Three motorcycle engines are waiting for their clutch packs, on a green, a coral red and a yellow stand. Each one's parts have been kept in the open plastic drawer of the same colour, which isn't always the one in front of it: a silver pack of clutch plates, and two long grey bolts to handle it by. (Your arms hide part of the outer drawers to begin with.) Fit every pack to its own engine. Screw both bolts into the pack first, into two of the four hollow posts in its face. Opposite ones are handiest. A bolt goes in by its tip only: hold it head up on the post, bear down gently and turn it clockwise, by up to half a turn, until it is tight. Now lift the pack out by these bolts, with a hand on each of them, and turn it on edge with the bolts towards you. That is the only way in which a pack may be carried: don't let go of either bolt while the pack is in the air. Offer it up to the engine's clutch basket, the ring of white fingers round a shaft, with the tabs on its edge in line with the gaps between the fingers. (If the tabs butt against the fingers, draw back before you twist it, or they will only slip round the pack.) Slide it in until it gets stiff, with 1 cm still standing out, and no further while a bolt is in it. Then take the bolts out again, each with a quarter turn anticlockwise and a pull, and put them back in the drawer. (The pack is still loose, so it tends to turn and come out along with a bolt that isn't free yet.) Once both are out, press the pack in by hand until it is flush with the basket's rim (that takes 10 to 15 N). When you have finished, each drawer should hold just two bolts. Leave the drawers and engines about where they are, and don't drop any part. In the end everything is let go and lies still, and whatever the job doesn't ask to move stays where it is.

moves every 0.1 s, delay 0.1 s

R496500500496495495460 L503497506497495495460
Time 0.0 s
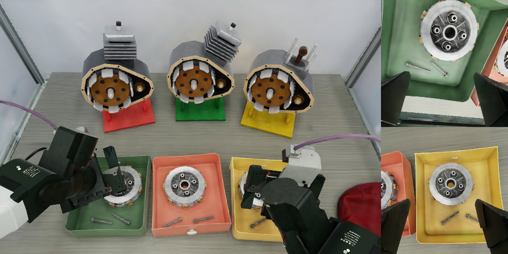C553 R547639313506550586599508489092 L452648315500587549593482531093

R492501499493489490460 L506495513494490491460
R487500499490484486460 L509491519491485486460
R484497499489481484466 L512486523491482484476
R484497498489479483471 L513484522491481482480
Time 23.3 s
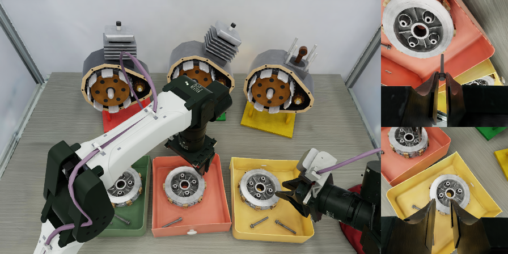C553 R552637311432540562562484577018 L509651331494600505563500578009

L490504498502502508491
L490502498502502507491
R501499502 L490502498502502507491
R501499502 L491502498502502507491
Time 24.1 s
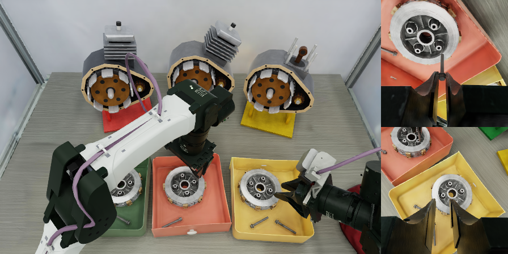C553 R552637310432540561561485578018 L506652330487599507565503576009

R500498501
R500498501 L501499501
R500498501 L502499501
R500498501 L501499501
R500498501 L501499501
R500498501 L501499501
R501498501 L502499501
R501498502 L501499501
R501498502 L501499501
R500498501 L498498502501499501491
R500498501 L495497502503499503491
L495499502503499503491
R501499501 L495501502503499502491
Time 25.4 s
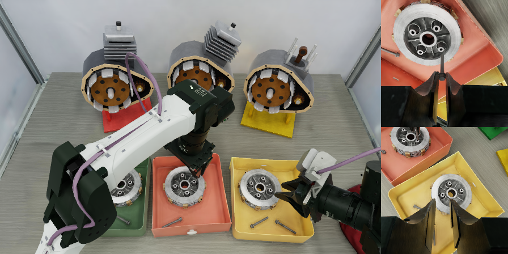C553 R552637311432540562562485577018 L506652331485599508565504576009

L496504501
L497505500
L499503502
L500501503503499500491
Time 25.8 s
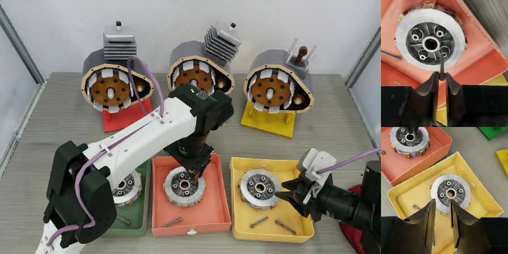C553 R552637311432540562562485577018 L505655330483598507565505576009

L499500502
L499501502
L499504502
L499505501
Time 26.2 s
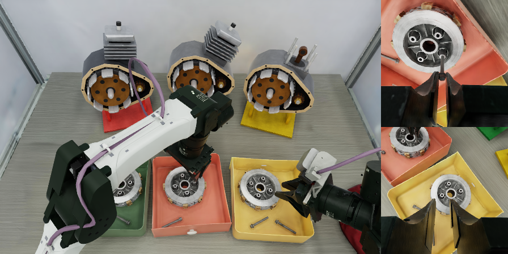C553 R552637311432540562562485577018 L505656330483598507565505576009

L499506501503506500491
L499505501503513499491
L499504499502520500491
L500503500502523500491
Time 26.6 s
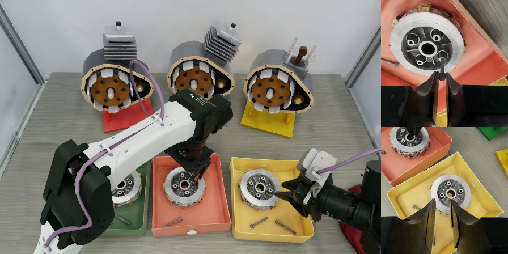C553 R552637311432540562562485577018 L505658330485598510571504571010

L500503499502525501491
L499503498501526501491
L499502497501527501491
L499501497501527501491
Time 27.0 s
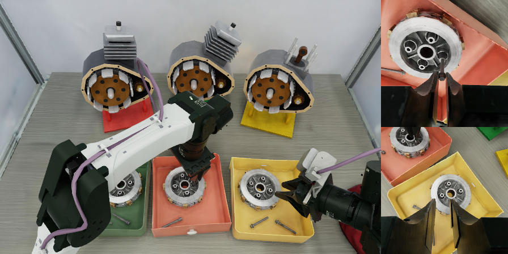C553 R552637311432540562562485577018 L505659330488598513585503553010

L499501496501527501491
L499500496501527501491
L499500495501527501491
L499499495500527500491
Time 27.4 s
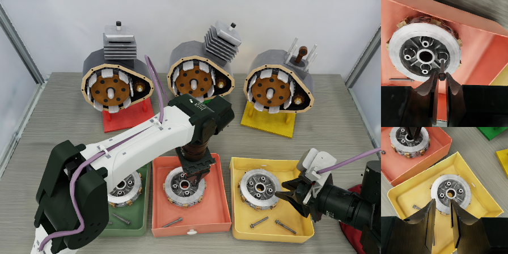C553 R552637311432540562562485577018 L506659330491598517595503531010

L499499495500520500491
L499498495499513500491
L499498495499507500491
L499498495499504500491
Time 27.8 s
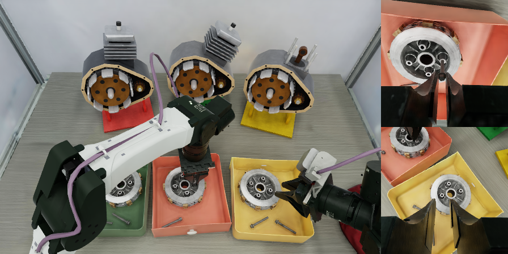C553 R552637311432540562562485577018 L506659330494598519599503517010

L499498495
L499498495
L499498495
L499498495
